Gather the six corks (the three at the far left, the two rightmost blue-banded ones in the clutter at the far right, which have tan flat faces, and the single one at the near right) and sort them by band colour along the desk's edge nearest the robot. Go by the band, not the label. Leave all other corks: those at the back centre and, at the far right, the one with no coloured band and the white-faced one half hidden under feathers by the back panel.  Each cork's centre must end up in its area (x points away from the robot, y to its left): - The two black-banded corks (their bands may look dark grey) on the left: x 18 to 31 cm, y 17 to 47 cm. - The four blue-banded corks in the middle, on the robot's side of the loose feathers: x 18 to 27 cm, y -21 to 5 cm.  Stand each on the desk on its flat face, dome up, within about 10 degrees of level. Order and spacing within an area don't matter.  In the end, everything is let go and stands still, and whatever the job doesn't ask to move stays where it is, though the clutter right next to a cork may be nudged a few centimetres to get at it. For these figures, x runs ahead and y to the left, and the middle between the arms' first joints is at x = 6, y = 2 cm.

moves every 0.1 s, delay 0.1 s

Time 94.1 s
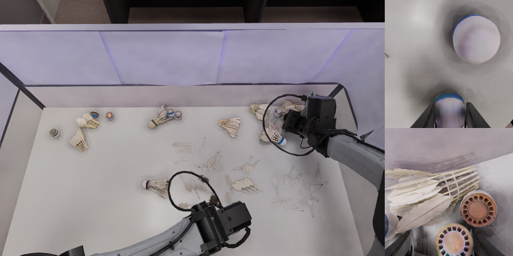C565 R588687348501577564596516478048 L506686253496600497537499407025

R501505494497500501500
R501505494497500501500
R501505494497500501500
R502505494497500501500
R501505494497500502500
R501505494497500501500
R501505494497500501500
R501504495497500501500
R501504495
R501504495
R501504495
R501504495
R501504495
R501504495
R501504495
R501504495
R501504495
R501504495
R501504495
R501504495
R501504495
R501504495
R501504495
R501504495
R501504496
R501505494
R501505494
R501506492
R501508491
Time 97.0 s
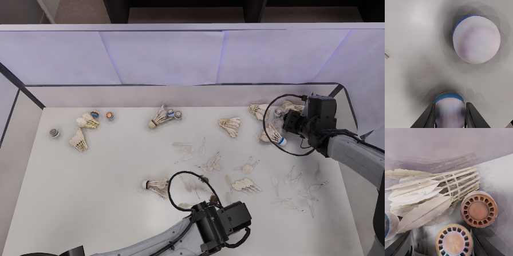C565 R588687348501577564596517479048 L506686253496600497537499407025

R501508490497501501500
R501509489497501501500
R501509490496501501500
R501509490495501501500
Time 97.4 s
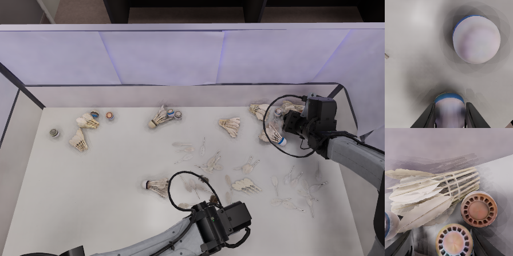C565 R588687348501575566596517479048 L506686253496600497537499407025

R501509490495501501500
R501509490495501501500
R501509490495501501500
R501509490495501501500
R501509490495501501500
R501509490495501501500
R501509490495501501500
R501509490495501501500
R501509490495501501500
R501509490495501501500
R501509490495501501500
R502507490494501500505
R503506491493502500505
R506502492491505499500
